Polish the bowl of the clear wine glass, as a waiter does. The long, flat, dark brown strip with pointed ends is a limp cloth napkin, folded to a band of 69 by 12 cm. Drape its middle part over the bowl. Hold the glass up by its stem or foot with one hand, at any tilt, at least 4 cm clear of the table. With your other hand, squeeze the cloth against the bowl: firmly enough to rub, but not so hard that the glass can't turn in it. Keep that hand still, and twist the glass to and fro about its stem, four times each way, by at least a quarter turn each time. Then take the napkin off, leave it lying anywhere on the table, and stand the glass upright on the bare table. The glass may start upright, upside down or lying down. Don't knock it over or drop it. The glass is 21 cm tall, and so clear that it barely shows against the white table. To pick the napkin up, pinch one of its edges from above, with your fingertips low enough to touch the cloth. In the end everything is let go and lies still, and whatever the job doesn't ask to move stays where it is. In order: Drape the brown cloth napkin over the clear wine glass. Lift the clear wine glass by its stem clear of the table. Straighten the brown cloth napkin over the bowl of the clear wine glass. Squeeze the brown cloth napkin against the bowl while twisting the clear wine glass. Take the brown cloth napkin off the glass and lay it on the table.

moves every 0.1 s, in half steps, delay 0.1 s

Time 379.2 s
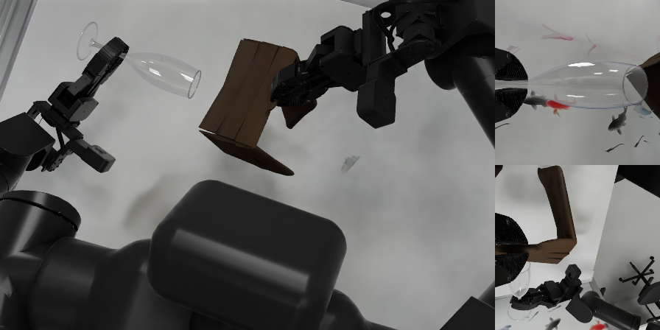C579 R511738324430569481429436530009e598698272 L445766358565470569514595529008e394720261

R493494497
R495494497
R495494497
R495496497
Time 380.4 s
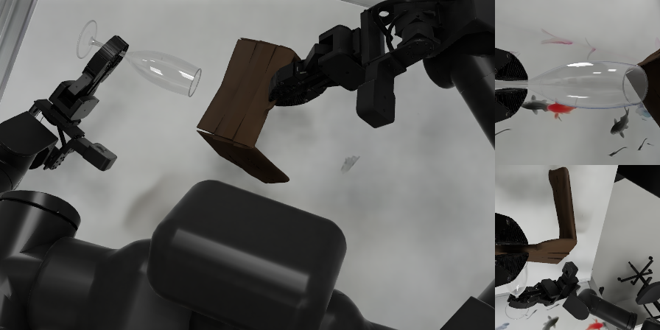C579 R511737323430568480429435529009e597698273 L445766358565468569513594531008e395720262

hold
hold
hold
hold
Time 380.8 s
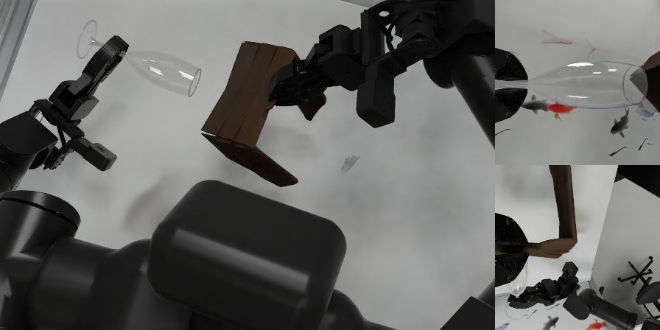C579 R511737323430568480429435529009e597698273 L445766358565468569513594531008e395720262

hold
hold
hold
hold
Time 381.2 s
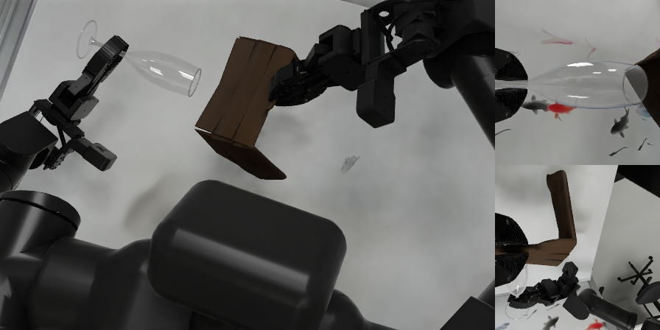C579 R511738323430568480429435529009e597698272 L445766358565468569513594531008e395720262

hold
hold
hold
hold
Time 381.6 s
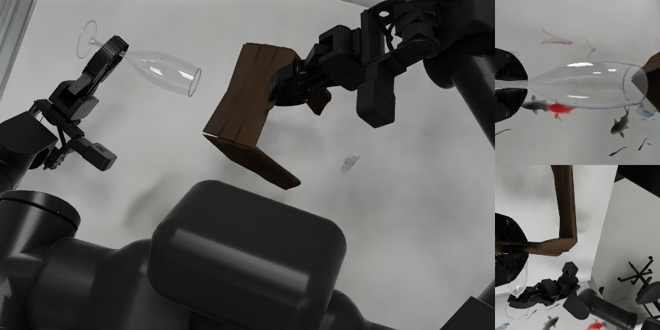C579 R511738323430568480429435529009e597698272 L445766358565468569513594531008e395720262

hold
hold
hold
hold
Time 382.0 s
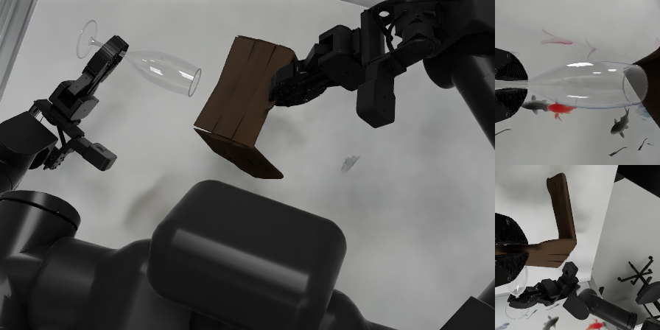C579 R511738323430568480429435529009e597698272 L445766358565468569513594531008e395720262

hold
hold
hold
hold
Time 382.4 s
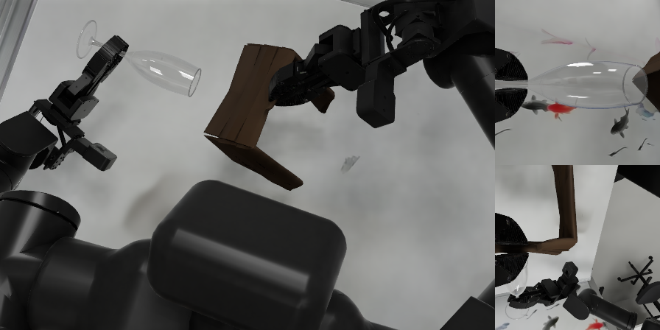C579 R511738323430568480429435529009e597698272 L445766358565468569513594531008e395720262

hold
hold
hold
hold
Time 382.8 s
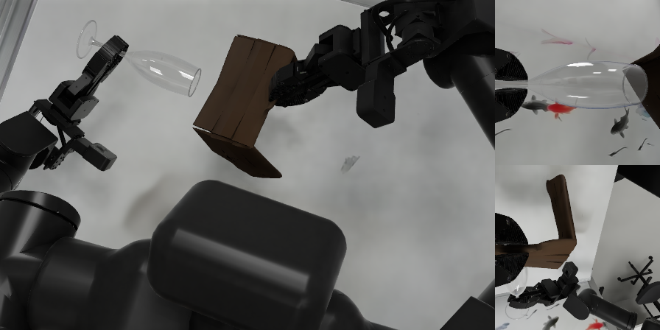C579 R511738323430568480429435529009e597698273 L445766358565468569513594531008e395720262

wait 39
R494500503 L506500497
R489500504 L509500494
R480500510 L520500490
R472500514 L532502486
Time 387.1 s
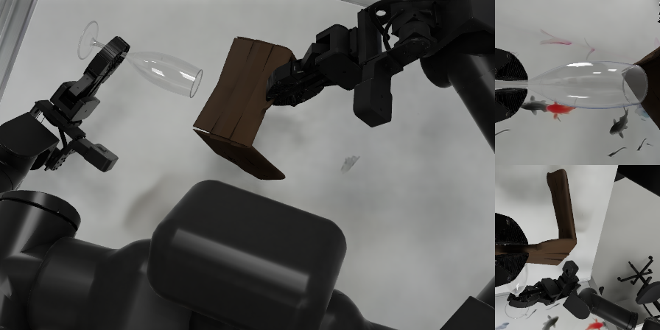C579 R509738324430568480429435529009e596698273 L446765358565468569513594531008e395721261

R463498517 L543502479
R457498521 L546502477
R457502521 L546502477500502498492
R459504520 L544502477
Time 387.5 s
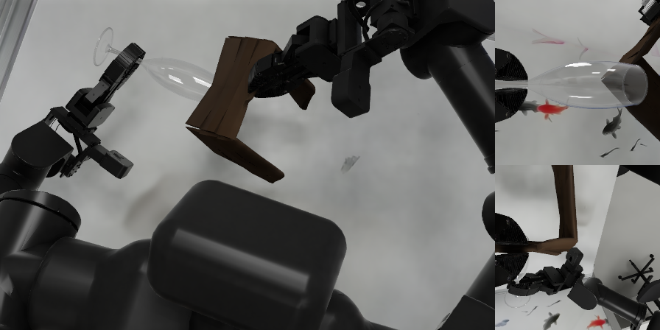C579 R502738327429568480430435529009e591699277 L454766354565468569513594532008e396722257

R469514516 L541498480504502497492
R476524511 L535496483505502495492
R487536507 L523494492509502494491
R492542502 L512496498511500496491
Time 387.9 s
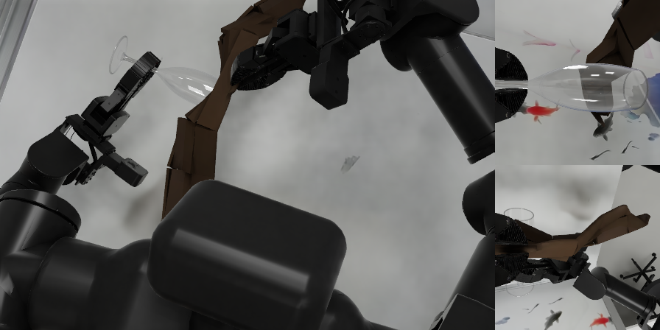C579 R495740331429568481430435529009e585700280 L460766351565465568514593534009e399724256

R498548498 L504500499509500496491
R500548498 L504500499509500496491
R500542498 L504500501509500496491
R500536498 L504500501509500496491
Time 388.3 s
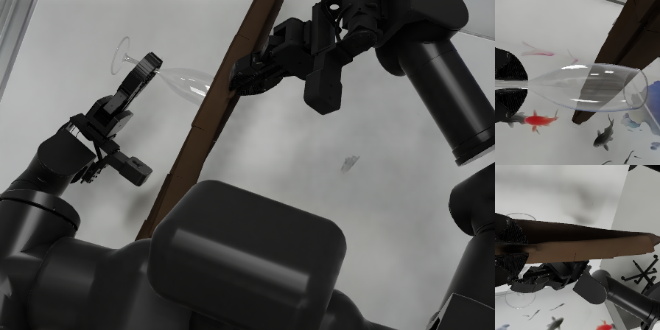C579 R495749331429568481429435529009e582703281 L461765350564458565517590541009e403726258

R500526498 L502500502506500497491
R500520498
R500510498500500498527e503494504
R500504498500500498527e505492503 L504500499
